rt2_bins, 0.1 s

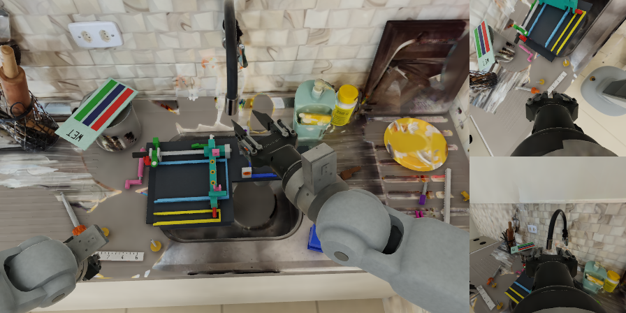R 519 -95 384, 85 44 -30, 46 -89 -1, 44. L 348 252 111, 34 8 -94, -74 -59 -32, 15. Camera 126 -62 952, 48 -2 -88, -4 -100 0

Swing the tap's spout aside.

0 128 128 128 128 128 128 144 129 131 126 117 125 153 219
